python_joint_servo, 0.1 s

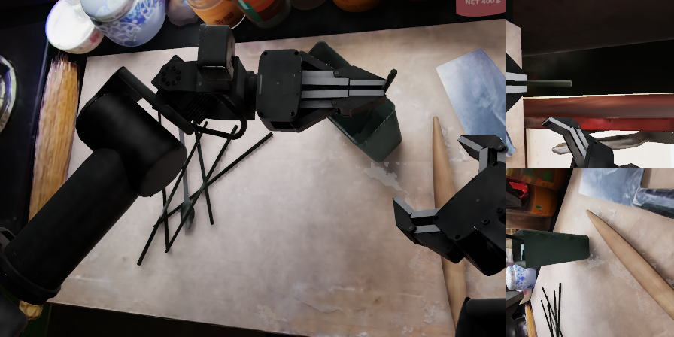R joints 39 -15 1 -148 -162 -47 -47, 281 -156 174, 54 54 -64, -71 70 -1, 81. L joints -14 21 -41 -88 13 -2 -51, 371 -91 192, 1 -98 -18, -100 0 -5, 5. Camera 144 -195 735, 23 39 -89, 9 -92 -37
right.servo_j([0.678, -0.265, 0.012, -2.577, -2.835, -0.815, -0.816])
right.gripper.move(0.081)
left.servo_j([-0.249, 0.360, -0.720, -1.533, 0.236, -0.033, -0.897])
left.gripper.move(0.005)

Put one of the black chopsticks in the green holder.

right.gripper.move(0.082)
left.servo_j([-0.248, 0.357, -0.721, -1.527, 0.233, -0.037, -0.897])
left.gripper.move(0.020)
